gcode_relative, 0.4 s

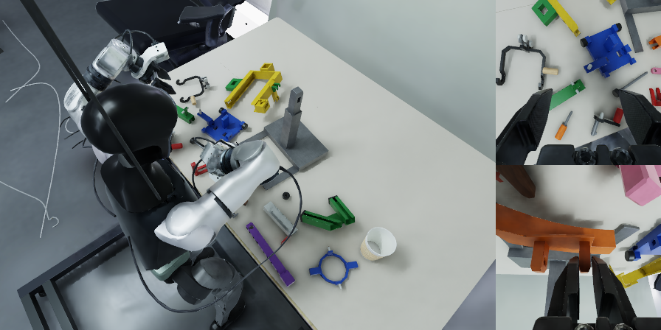R 285 32 62, 64 9 -77, -13 99 1, 10. L 233 310 173, 56 -27 -78, -33 -94 9, 66. Camera -35 -357 824, 34 40 -85, 76 -65 0

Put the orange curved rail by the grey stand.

T1 G91 G1 X0.3 Y0.1 Z-1.4 A0.1 B-0.5 C0.2 S0.0
T2 G91 G1 X0.0 Y0.0 Z0.0 A0.0 B0.0 C0.0 S65.2
